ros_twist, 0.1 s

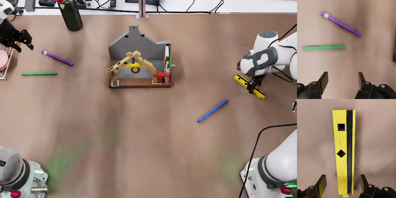R 434 -583 31, -20 -19 -96, 70 -71 -1, 67. L 519 536 261, 1 -25 -97, 1 -97 25, 59. Camera -188 0 1147, 45 -2 -89, -1 -100 1

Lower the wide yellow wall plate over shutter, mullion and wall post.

right_twist: {linear: {x: 0.000, y: 0.000, z: 0.000}, angular: {x: 0.00, y: 0.00, z: 0.00}}
right_gripper: {position: 0.066}
left_twist: {linear: {x: 0.000, y: 0.000, z: 0.000}, angular: {x: 0.00, y: 0.00, z: 0.00}}
left_gripper: {position: 0.060}
